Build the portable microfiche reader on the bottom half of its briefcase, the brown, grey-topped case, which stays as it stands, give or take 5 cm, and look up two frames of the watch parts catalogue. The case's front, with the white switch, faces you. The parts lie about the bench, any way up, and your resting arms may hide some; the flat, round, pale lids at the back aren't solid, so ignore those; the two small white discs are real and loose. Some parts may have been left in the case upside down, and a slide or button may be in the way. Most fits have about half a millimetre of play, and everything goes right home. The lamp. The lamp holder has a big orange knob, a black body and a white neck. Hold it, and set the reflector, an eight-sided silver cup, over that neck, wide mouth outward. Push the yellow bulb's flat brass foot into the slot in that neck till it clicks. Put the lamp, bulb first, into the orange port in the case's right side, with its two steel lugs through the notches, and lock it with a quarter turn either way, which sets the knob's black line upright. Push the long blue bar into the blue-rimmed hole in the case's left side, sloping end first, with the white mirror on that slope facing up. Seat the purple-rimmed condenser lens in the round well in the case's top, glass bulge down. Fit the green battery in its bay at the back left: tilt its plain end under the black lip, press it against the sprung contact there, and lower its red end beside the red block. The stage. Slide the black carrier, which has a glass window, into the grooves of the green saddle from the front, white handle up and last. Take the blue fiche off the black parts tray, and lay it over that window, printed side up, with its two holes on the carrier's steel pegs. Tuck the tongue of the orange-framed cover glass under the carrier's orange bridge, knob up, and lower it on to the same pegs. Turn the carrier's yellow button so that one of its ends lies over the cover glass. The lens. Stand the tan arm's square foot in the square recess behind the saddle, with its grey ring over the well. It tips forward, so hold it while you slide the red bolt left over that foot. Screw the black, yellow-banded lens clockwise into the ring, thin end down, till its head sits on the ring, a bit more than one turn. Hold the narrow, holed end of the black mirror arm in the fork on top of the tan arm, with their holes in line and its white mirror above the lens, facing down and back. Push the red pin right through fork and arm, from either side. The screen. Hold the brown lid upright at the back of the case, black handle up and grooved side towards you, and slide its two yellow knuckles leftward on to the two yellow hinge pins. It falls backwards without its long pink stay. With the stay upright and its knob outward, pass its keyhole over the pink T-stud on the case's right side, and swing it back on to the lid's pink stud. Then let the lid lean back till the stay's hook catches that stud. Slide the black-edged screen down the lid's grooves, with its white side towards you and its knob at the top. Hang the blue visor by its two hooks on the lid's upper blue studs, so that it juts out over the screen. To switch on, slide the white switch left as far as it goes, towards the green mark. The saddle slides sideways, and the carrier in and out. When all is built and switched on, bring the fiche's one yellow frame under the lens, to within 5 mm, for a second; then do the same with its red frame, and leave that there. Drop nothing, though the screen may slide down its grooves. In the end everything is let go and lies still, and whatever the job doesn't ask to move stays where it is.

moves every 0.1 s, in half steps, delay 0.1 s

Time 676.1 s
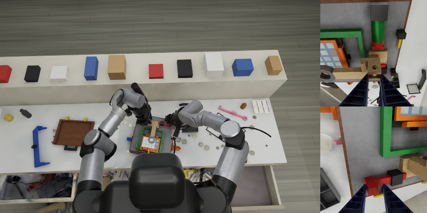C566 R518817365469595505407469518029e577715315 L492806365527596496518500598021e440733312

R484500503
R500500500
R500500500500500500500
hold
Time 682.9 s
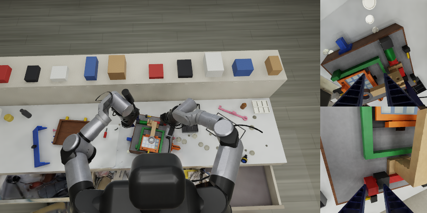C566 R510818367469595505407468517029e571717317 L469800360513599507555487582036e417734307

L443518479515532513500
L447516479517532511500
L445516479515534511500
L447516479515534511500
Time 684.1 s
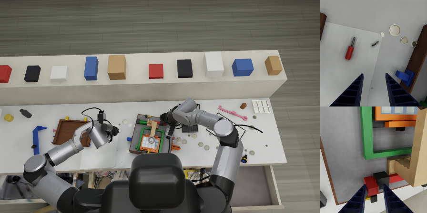C566 R510818367469595505407468517029e571717317 L433811350503593538598489519039e385728282

L445518477515532511500
L451526479513528511500
L459528484510524509500
L469526488508520506500
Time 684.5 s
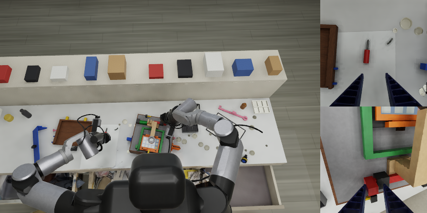C566 R510818367469595505407468517029e571717317 L422815346505588547600496496039e378724273

L478526497504510504500
L494526502
L500520506
L500516504502502500500
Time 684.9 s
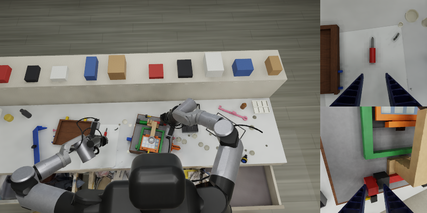C566 R510818367469595505407468517029e571717317 L419820346506587548599499489039e377724270

L500514504
L502512502
L502510502
L502510502
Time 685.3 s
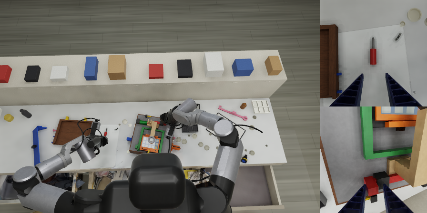C566 R510818367469595505407468517029e571717317 L418822347506587549599499488039e378726270

L500510502
L500510502500502500500
L502506502
hold
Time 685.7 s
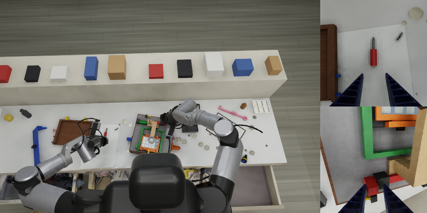C566 R510818367469595505407468517029e571717317 L418824347507587549599499488039e378728271

hold
hold
R506484498
R516466497
R533454492498502498500
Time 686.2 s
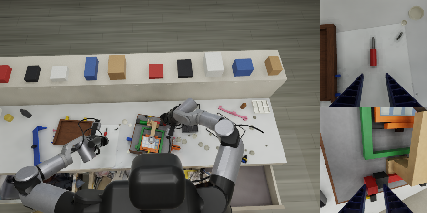C566 R511815366468595505407468517029e573715316 L418825347507587549599499488039e378728271

R549454485498504496500
R561474477498504494500
R572498470498504492500
R574508464496506494500
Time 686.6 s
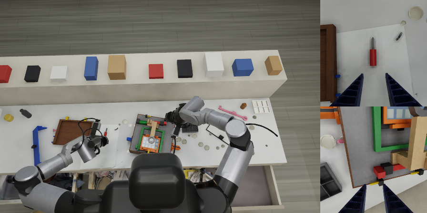C566 R520808363470595505407469520029e581708313 L418825347507587549599499488039e378728271

R572506466496506494500
R574508466496506494500
R572508466496506494500
R574508466496506494530
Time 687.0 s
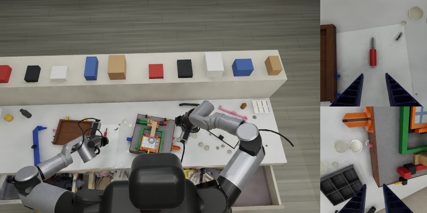C566 R534808357473596505407473524029e590705308 L418824347507587549599499488039e379728271

R572506466496506494530
R574508466496506492517
R572508466496506494500e542502460
R574508464496506494500e542504458
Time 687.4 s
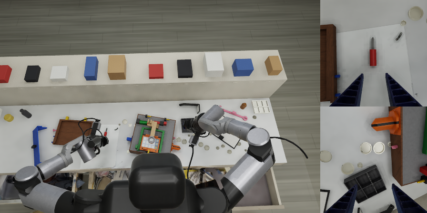C566 R547809351477597504407477529057e598702301 L418824347507587549599499488039e379728271

R572506466496508494500
R570506466496506494500
R572506466496506494500
R574508464496508494500
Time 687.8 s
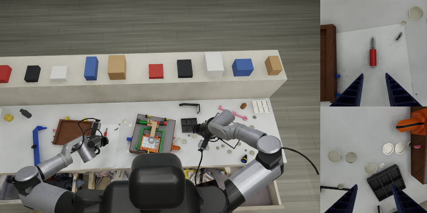C566 R561809345480598504408480533057e605701293 L418824347507587549599499488039e379728271

R572506464496506494500
R574506462496506494500
R572506464496508494500
R572508464496508494500
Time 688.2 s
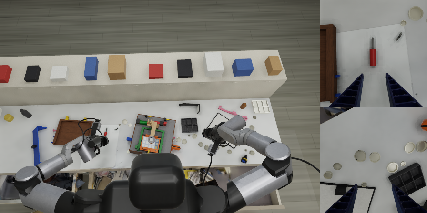C566 R575810339484599503409484537057e610699286 L418824347507587549599499488039e379728271

R570506464496506494500
R572506462496506494500
R572506464496508496500
R574506462494508494500
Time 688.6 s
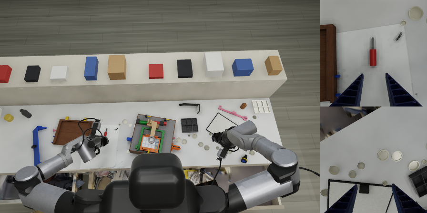C566 R588810332487599502410487541057e613696279 L418825347507587549599499488039e379728271

R576506464496508494500
R572504464496508494500
R574504462494508494500
R572504462496508494500
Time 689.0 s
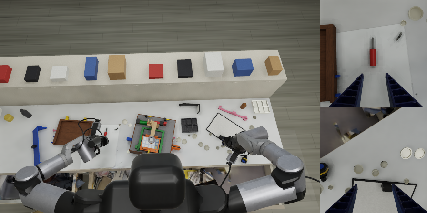C566 R602811326491600501411491545057e615695273 L418825347507587549599499488039e379728271

R576506462496508494500
R574506462494508494500
R576504462496508494500
R570512464496508494500
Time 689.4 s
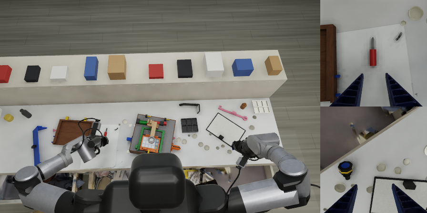C566 R615812320494600500413495549057e616694270 L418825347507587549599499488039e379728271

R562518465496508494500
R548518473496506496500
R539514476496504498500
R523520483
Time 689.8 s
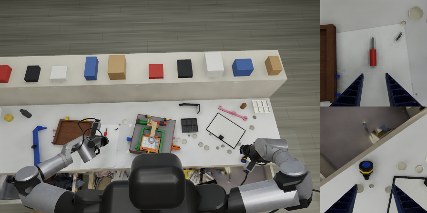C566 R626814316496600499415498552057e617694268 L418825347507587549599499488039e379728271

R515524489
R507522490
R509518490e504516496
R509516488e504514494
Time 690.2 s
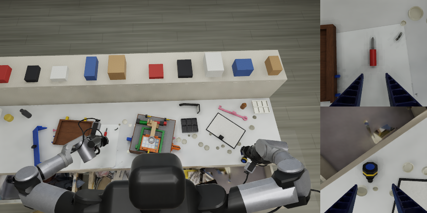C566 R628818315497600499415498553057e617697270 L418825347507587549599499488039e379728271

R509514490
R508514492
R506514492
R507510490
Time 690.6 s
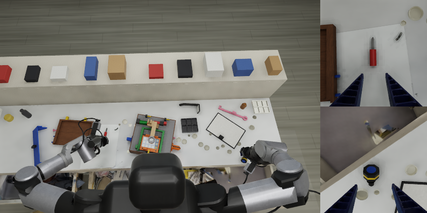C566 R628821315497600499415498553057e617699270 L418825347507587549599499488039e379728271

R507504490
R506502492
R506502492
R506500492
R506500492
R504500494
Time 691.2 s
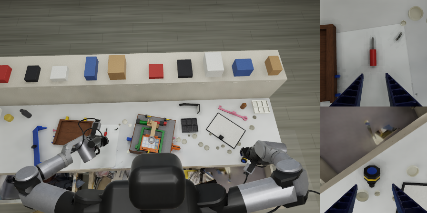C566 R628822314497600498415498553057e617700270 L418825347507587549599499488039e379728271

R502500496
hold
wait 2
R502506498500502498500
R502512500
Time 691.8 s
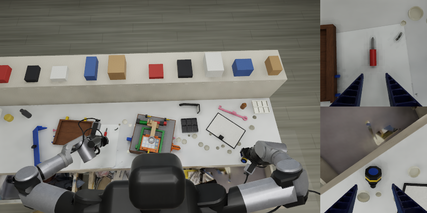C566 R629822314497600498416499553057e617700270 L418825347507587549599499488039e379728271

R500514500
R500514502498502500500
R502514500
R500514502
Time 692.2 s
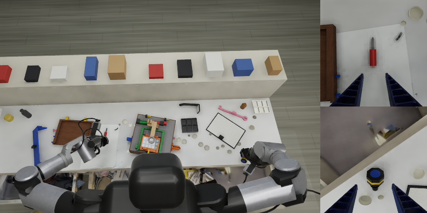C566 R629825313498600497416500554057e617701271 L418825347507587549599499488039e379728271

R502510500
R500510502500502500500
R500512502
R500514502
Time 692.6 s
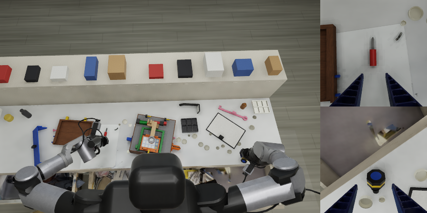C566 R630827313498600497417500555057e617703273 L418825347507587549599499487039e379728271

R502514500498502500500
R502514500
R500510500
R500510500
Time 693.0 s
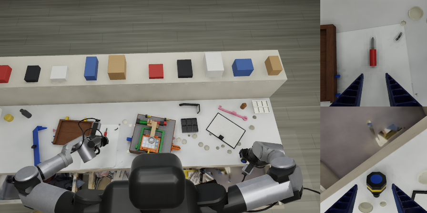C566 R630830313498600496417501556057e616706274 L418825347507587549599499487039e379728271

R498512502
R498514502
R500512500
R500512500
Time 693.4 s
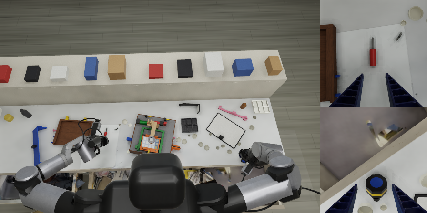C566 R630832313498600496417501556057e616707275 L418825347507587549599499487039e379728271

R500514500
R498514502
R498510502
R498506502
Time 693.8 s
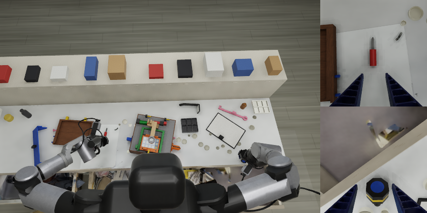C566 R630834313498600496417501556057e616709276 L418825347507587549599499487039e379728271

hold
hold
hold
R500500502500500502460
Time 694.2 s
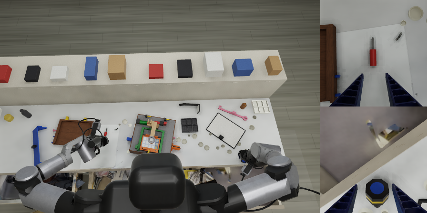C566 R630835313498600496417501556057e616710276 L418825347507587549599499487039e379728271

R500500500500500502460
R500500502500502500460
R498500502500500500468
R498500500500498500468
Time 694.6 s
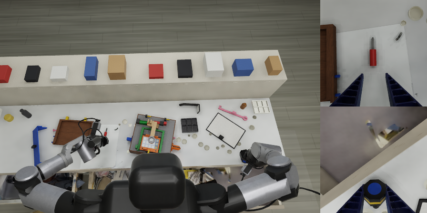C566 R630835313498600496418501557033e616710276 L418825347507587549599499487039e379728271

R500500500500500500468
hold
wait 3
R498474500
R496448500
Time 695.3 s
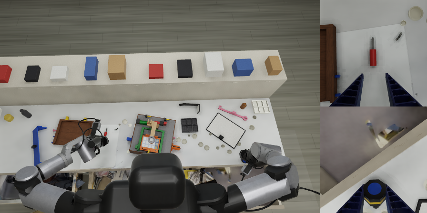C566 R630834313498600495418501557033e616709276 L418825347507587549599499487039e379728271

R467440508498506508490
R435446512495512516490
R425462520495512520490
R429476518495512518490
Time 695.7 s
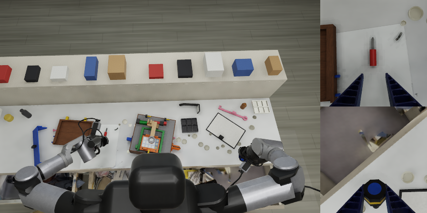C566 R621824314490599493421497562033e616702273 L418825347507587549599499487039e379728271

R431482516493512516490
R455488512497506510490
R457488512497508510490
R441484511493512516490
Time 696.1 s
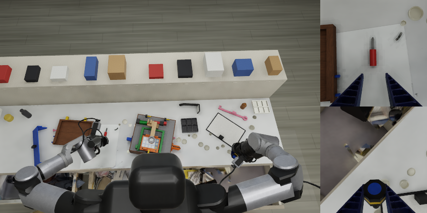C566 R610821317480598490426492567033e616702275 L418825347507587549599499487039e379728271

R429482516495512518490
R459490512497508510490
R460488508497506510490
R441484513495512514490
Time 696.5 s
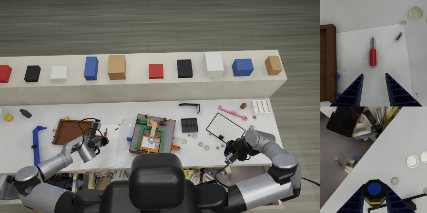C566 R598818318469594488434487574033e615702277 L418825347507587549599499487039e379728271

R427482516493512518490
R457488510495506510490
R461488512497508510490
R443484513495512514490
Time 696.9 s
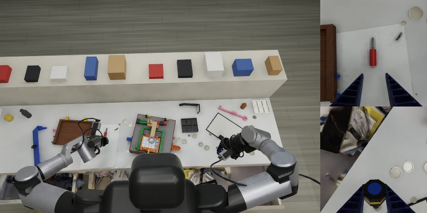C566 R587815321459590487441485579033e614703279 L418825347507587549599499487039e379728271

R429482514495512518490
R456488508497506512490
R458490508495508510490
R441486511493512514490
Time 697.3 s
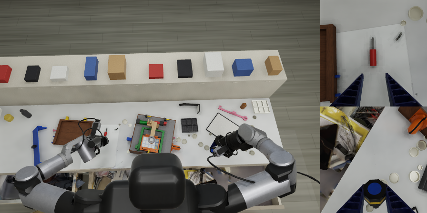C566 R576812323450586488449482584033e614704280 L418825347507587549599499487039e379728271

R427482514495512518490e498518504
R459488510497508510490e500514498
R458488506495506510490
R443486509493510514490
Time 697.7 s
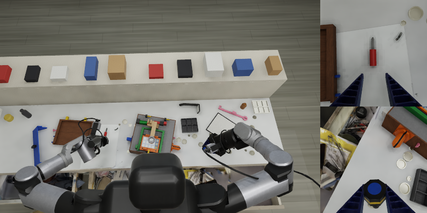C566 R565809325441580489458481589033e613707281 L418825347507587549599499487039e379728271

R427482514495512518490
R457488510497508510490
R458488506495508510490
R441484511495512516490
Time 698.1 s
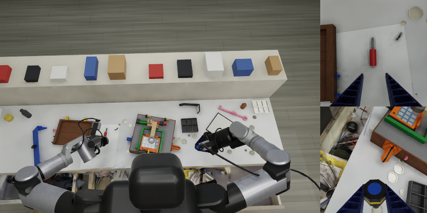C566 R554806327433574491466481592033e613709283 L418825347507587549599499487039e379728271

R429482512495512518490
R460492506495508510490
R458490508495508510490
R441484513495512514490
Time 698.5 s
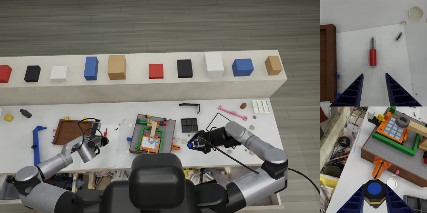C566 R543803329426567494476482595033e612711284 L418825347507587549599499487039e379728271

R427480512495512518490
R460490506495508512490
R460490506495508512490
R443486513495512514490
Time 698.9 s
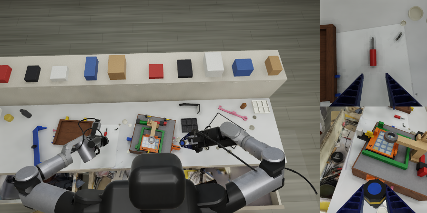C566 R532800332419559498485483597033e610714286 L418825347507587549599499487039e379728271

R429482512493512518490
R458488506495506510490
R460490508497508510490
R443484513495512514490
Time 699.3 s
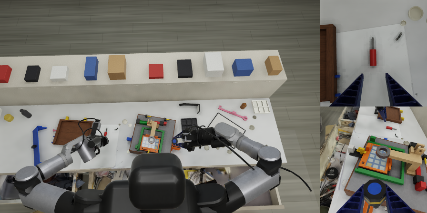C566 R521798334414551502494486599033e609718288 L418825347507587549599499487039e379728271

R429480510493512518490
R458488508497508510490
R460490506495508510490
R443484511493512516490
